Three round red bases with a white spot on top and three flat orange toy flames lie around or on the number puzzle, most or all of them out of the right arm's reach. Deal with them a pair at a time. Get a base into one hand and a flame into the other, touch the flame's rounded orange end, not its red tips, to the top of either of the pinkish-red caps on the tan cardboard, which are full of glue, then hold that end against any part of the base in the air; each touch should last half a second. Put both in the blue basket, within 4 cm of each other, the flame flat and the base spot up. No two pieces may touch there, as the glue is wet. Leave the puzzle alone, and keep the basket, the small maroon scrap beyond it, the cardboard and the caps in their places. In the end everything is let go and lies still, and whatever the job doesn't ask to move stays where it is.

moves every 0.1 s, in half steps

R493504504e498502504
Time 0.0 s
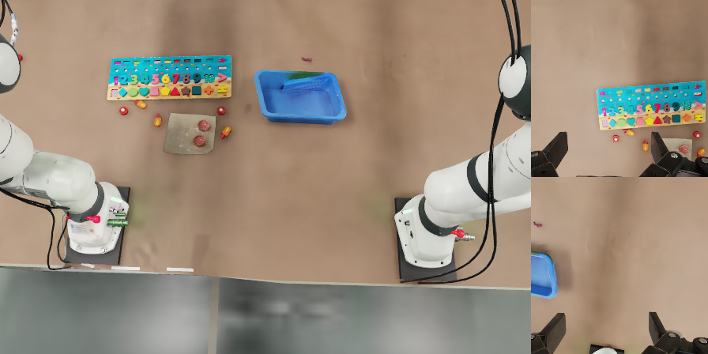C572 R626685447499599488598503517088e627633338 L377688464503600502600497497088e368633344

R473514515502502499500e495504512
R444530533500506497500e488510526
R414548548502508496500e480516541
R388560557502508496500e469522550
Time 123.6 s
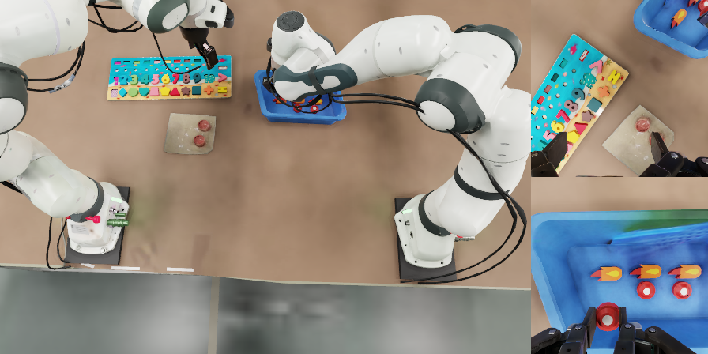C572 R515776410500600499600500495029e591646345 L454738420500600500561500421088e379631334

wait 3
R500522500
R498542501
R497556503501498502490
R497552503
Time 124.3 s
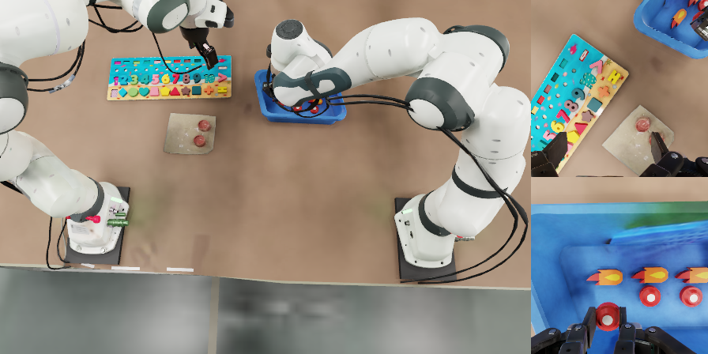C572 R515785410500600499600500496029e588649347 L454738420500600500561500421088e379631334

R498546501
R498548501
R497542503
R497530503
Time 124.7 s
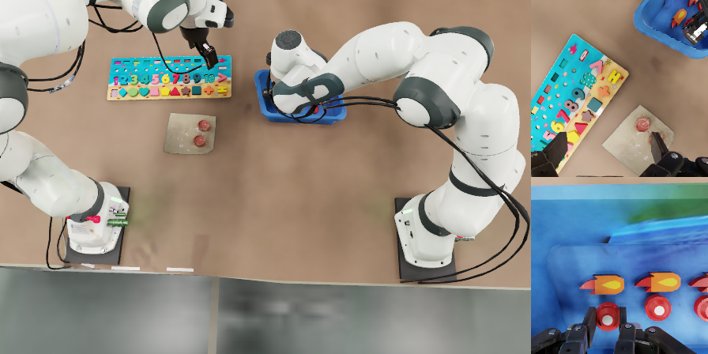C572 R514794410500600499600500496029e584653350 L454738420500600500561500421088e379631334

R500516503
R501512502
R500508500500498500514
R498506501500498500509
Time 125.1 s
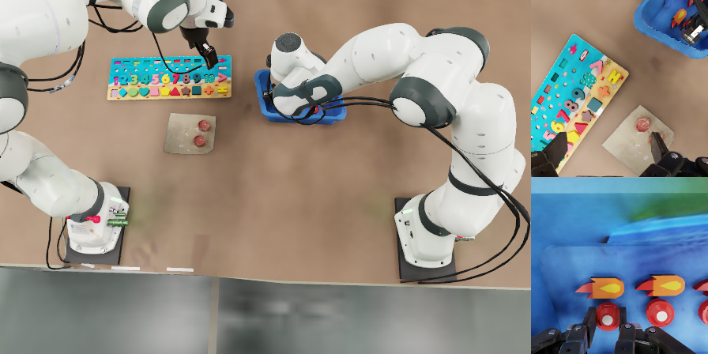C572 R514797410500600499600500496032e584654351 L454738420500600500561500421088e379631334

R498502501500500500509
hold
R500484500
R500468500
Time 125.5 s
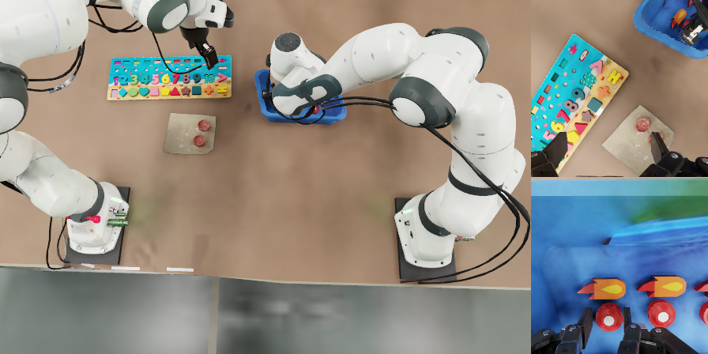C572 R514795411500600499600500496037e584654350 L454738420500600500561500421088e379631334

R502436499
R503418497
R513410494500500500540
R523414493500500500540
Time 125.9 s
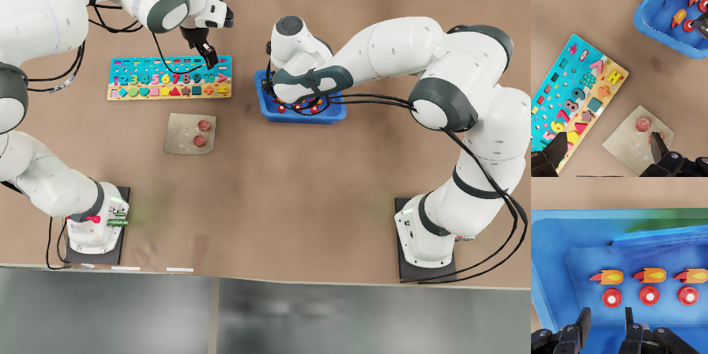C572 R515779410500600499600500496046e591646345 L454738420500600500561500421088e379631334

R549416489500500500540
R569414488500500500537
R579412484500500500527
R575416483500498500517
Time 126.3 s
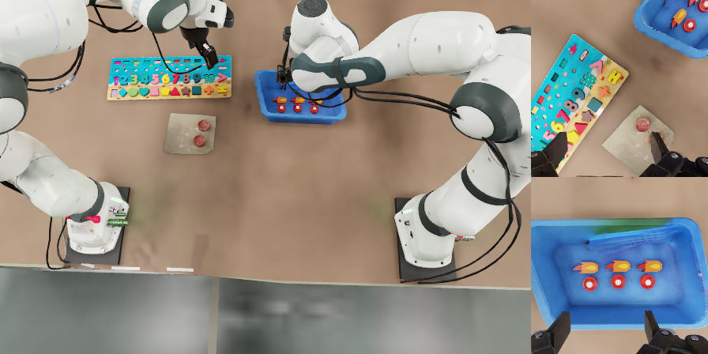C572 R528760408500600500600500496084e603637336 L454738420500600500561500421088e379631334

R541452489500498500507
R515488495
R496512498
R497506503
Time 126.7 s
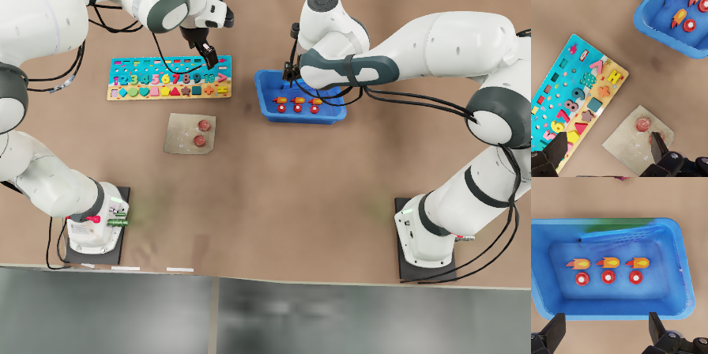C572 R532757408501600500600499496088e607634333 L454738420500600500561500421088e379631334

R498496501
hold
hold
hold
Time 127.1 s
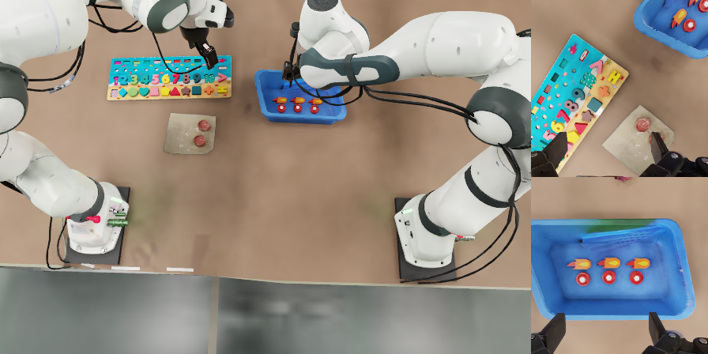C572 R531757408500600500600500496088e607634332 L454738420500600500561500421088e379631334

hold
hold
hold
hold
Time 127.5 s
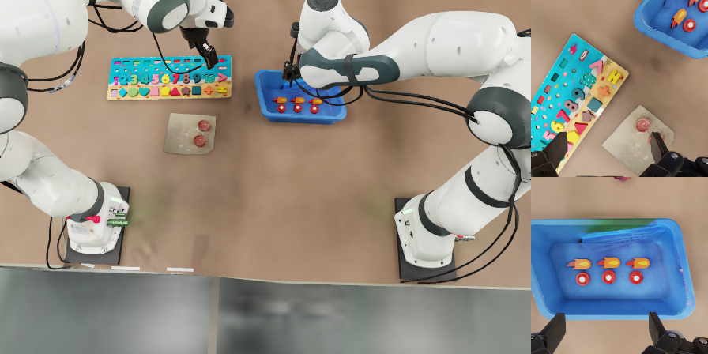C572 R531757407500600500600500496088e607634332 L454738420500600500561500421088e379631334

hold
hold
hold
hold
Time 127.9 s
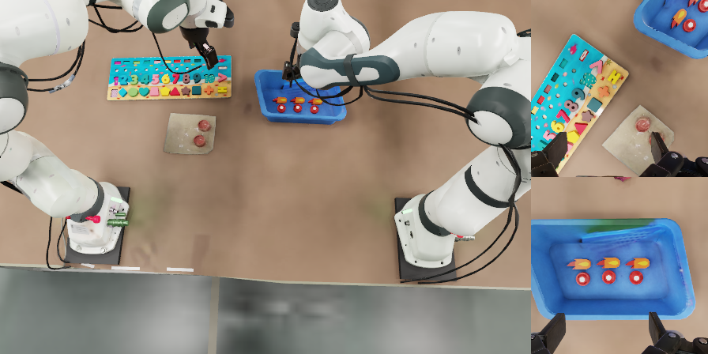C572 R531757408500600500600500496088e607634332 L454738420500600500561500421088e379631334

done
